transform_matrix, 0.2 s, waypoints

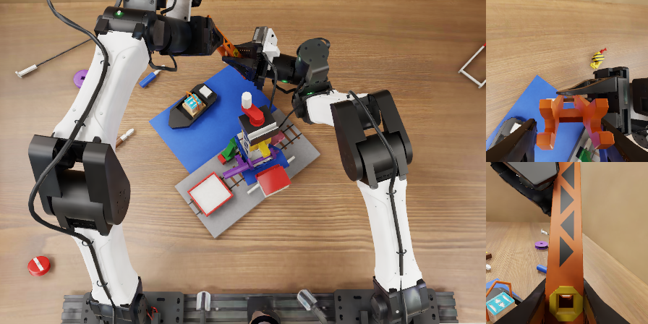R 521 56 128, 27 96 6, 96 -27 7, 22. L 512 94 197, 42 -52 -74, -27 -85 45, 43. Camera 29 21 890, 31 1 -95, -1 -100 -1
right matrix: -0.084 0.960 0.266 0.521 -0.034 -0.269 0.962 0.056 0.996 0.072 0.055 0.128; gripper: 0.022
left matrix: 0.864 -0.273 0.423 0.512 -0.014 -0.853 -0.522 0.094 0.503 0.445 -0.741 0.197; gripper: 0.043

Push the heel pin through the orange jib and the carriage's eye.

right matrix: -0.084 0.963 0.257 0.520 -0.034 -0.261 0.965 0.057 0.996 0.072 0.054 0.128; gripper: 0.000
left matrix: 0.869 -0.266 0.417 0.514 -0.015 -0.857 -0.514 0.087 0.494 0.441 -0.749 0.183; gripper: 0.044
